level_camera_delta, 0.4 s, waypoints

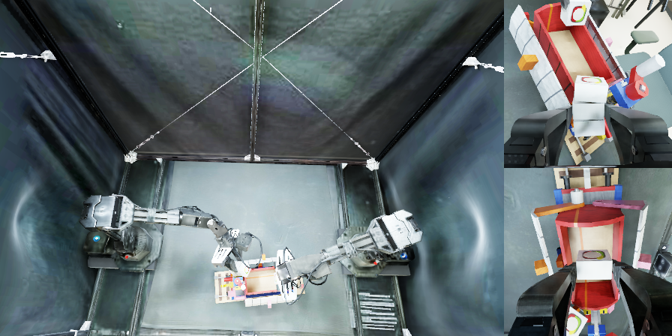R 124 1052 102, -2 100 1, 6 1 -100, 35. L -26 1070 144, 44 70 -56, -38 -42 -82, 35. Camera 1235, 2 89 45, 100 -2 0

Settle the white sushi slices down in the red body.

R500500500500500500465 L501494499499499499465
